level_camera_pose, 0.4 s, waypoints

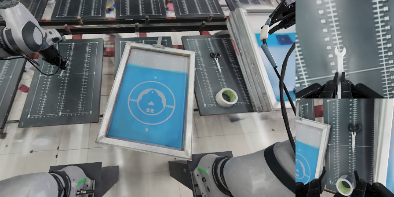R 554 406 522, -37 93 -3, 93 37 7, 53. L -466 658 476, 0 100 0, 99 0 -11, 9. Camera 703, 4 92 40, 100 -4 0
R638601381463593497593537507053 L383664369500600500599500489009

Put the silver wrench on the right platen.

R638601381463593497592537507053 L394653374500600500599500487000
